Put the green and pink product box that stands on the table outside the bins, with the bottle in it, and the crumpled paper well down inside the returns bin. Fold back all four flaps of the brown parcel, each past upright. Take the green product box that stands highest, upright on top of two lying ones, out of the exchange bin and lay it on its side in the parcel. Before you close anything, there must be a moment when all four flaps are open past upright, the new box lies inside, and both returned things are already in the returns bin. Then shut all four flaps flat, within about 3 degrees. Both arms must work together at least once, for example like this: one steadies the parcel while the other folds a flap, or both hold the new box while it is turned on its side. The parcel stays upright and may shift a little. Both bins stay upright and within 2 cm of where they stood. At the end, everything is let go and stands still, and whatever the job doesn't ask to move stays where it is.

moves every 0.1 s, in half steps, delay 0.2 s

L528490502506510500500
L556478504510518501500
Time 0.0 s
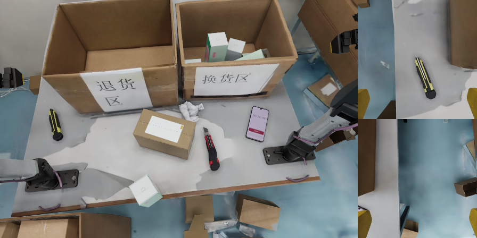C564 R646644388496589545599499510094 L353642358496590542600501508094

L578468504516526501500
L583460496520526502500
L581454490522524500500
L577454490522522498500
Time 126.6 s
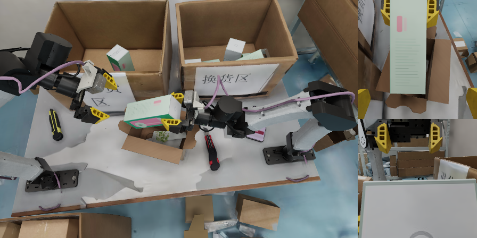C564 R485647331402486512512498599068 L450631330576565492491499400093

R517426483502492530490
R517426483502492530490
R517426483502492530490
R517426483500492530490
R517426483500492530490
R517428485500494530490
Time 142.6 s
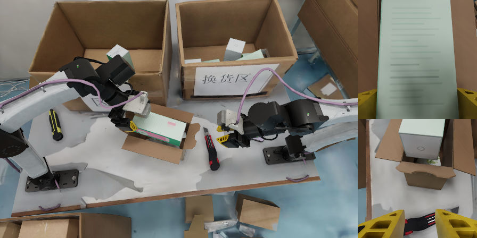C564 R529664316423564507510500600029 L465663331543589485468499405068

L505576516512492533490
L503562516512492529490
L501554516510492527490
L497548514506492523490
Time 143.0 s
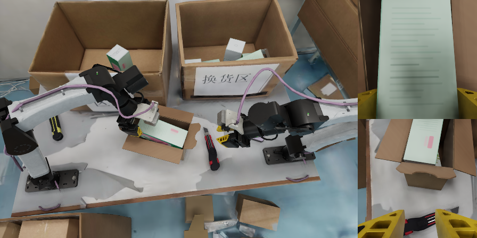C564 R529664316423564507510500600029 L467673330532594487468498405068

L495550514506492523490
L493550512506492523490
L495550512506494525490
L495548512506494525490
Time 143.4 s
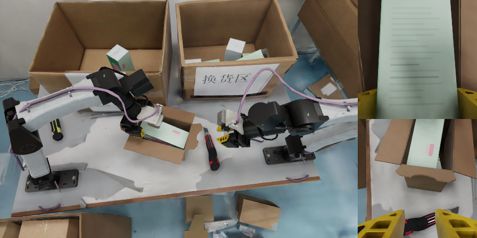C564 R529664316423564507510500600029 L469675330527596490468499405068

L495546512506494525490
L493544512506494527490
L493542510506494527490
L489540511506494525490
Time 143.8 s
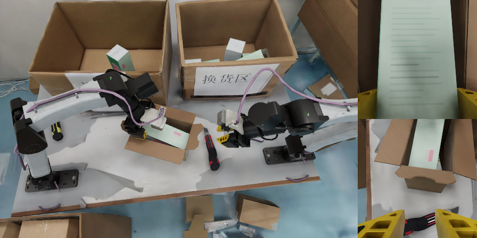C564 R529664316423564507510500600029 L470678330523597491468499405068

L485538509504494520490
L481536511505494518490
L483534511505492518490
L483534511503494518490
